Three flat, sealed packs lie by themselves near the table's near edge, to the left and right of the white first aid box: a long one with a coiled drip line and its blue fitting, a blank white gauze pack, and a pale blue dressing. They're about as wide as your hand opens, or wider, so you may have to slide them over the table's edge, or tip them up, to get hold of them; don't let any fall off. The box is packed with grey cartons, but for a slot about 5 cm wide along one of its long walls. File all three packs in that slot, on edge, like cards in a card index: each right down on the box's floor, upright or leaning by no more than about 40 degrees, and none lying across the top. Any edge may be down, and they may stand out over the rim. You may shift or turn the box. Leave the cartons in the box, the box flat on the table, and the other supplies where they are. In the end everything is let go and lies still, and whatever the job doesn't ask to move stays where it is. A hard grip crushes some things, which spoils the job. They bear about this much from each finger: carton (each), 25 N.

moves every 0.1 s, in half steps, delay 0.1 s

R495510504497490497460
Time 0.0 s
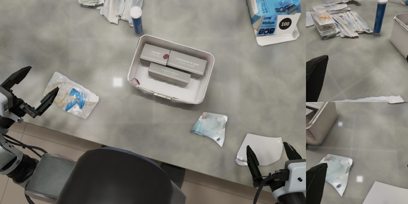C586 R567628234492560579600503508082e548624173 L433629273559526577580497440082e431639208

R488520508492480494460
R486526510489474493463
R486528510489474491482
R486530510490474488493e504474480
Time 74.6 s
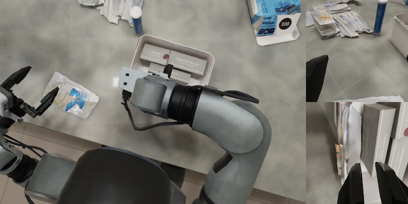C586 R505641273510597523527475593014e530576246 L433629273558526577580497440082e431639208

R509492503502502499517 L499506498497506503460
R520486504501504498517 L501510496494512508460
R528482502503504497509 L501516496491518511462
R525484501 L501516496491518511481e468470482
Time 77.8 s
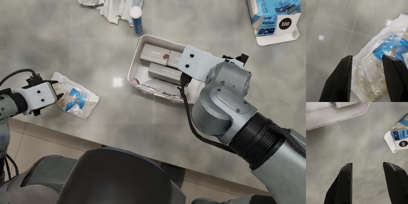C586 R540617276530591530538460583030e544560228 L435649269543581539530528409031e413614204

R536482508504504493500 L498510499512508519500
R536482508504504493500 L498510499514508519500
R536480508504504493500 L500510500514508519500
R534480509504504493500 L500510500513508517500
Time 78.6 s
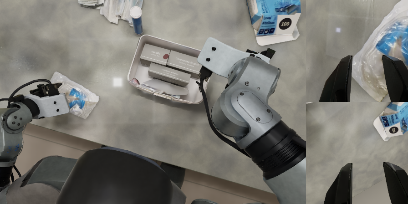C586 R550610277535588532540455580030e545558224 L436653269530583547513546412031e414613200

R534482509502504493500 L499508498517510514500
R534482509502504493500 L499508498516510512500
R531482507504504493500 L501506498515510510500
R531482505504504493500 L500506500513510509500
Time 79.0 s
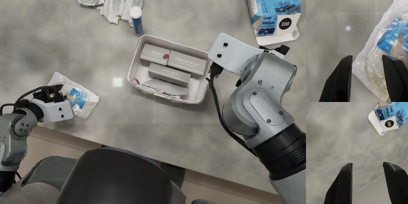C586 R554607278537587533541453578030e546558222 L436655268527580553505554416031e416613197

R529484506502504493500 L496506499511506509500
R523490506500502494500 L496504499506504507500
R521490506502502493500 L497504497506504507500
R520488504502502493500 L497504497508504506500
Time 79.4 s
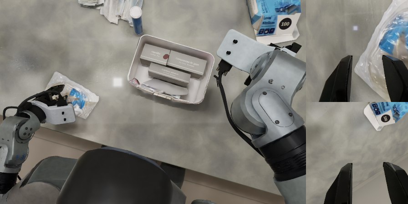C586 R557605279539586533541451577030e547558221 L436655268527578557498559419031e416613196

R520488504502502493500e511508501 L497506497508504506500
R520488504503502495500e511510501 L495506497507504504500
R519488507503502495500 L496504499506504505500
R514488506502500493500 L495504497505504503500
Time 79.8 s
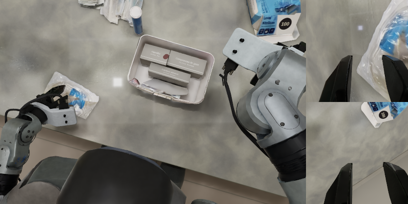C586 R560604279540585533542450576030e548559221 L436656268526576560494563423031e417613195

R516490506500502494500 L497504497505502503500
R516492504 L497504497505502503500
R516492504 L497504497505502503500
R514492504503500495500 L495504497505502503500
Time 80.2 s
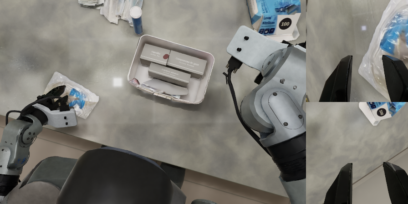C586 R561603279541585533542450576030e548559221 L436656268527574562492565425031e418613194

R514490504503502495500 L495504497503502503500
R514492504503502495500 L497502497
R511494503 L497504497507506504500
R507496504 L497506497514512506500
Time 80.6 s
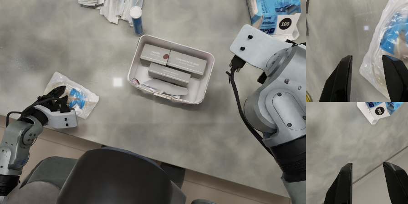C586 R562602279542584534542449575030e548559221 L436657268527573563489567427031e418613194

R507496504 L497510497519516509500
R507496504 L497508497514510506500
R507496502 L499508496516512506500
R504498501 L499508496520518504500
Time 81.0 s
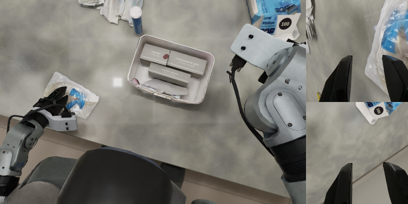C586 R563602279542584534542448575030e548559221 L436658268529567568481574435031e419613193

L497508497519518507500
Re506508505 L497506497509510503500
Re507508504
hold
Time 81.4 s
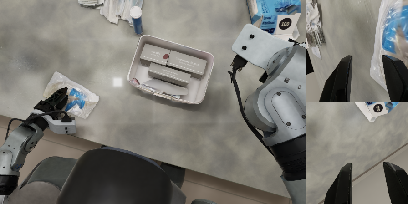C586 R563602279543584534542448575030e549559221 L436659267533562571474578444031e419613193

hold
hold
hold
hold
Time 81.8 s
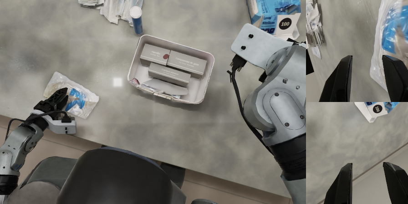C586 R563602280543583534541448575030e549559221 L436659267534562571474579444031e419614193

hold
hold
hold
hold
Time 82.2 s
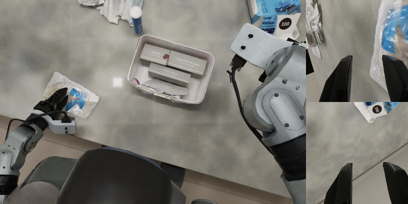C586 R563602280543583534541448575030e549559221 L436659267534562571474579444031e419614193

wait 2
L502510506
L503520512
L505524511
L502528506
L501528504
